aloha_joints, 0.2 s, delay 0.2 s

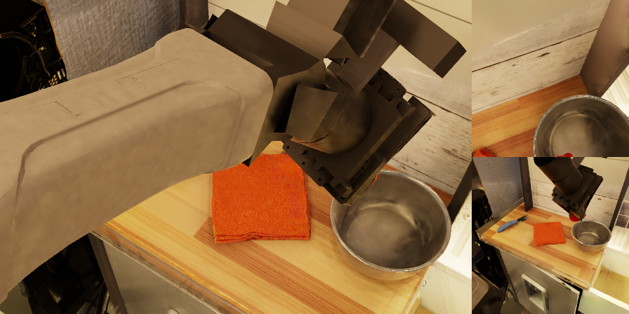R joints -5 75 52 -27 10 11, 318 -50 105, 61 -22 -76, -34 -94 0, 35. Camera -26 -159 605, 49 33 -81, 55 -83 0
[-0.093, 1.314, 0.900, -0.471, 0.170, 0.193, 0.47]

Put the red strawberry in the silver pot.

[-0.142, 1.360, 0.893, -0.384, 0.193, 0.217, 0.00]
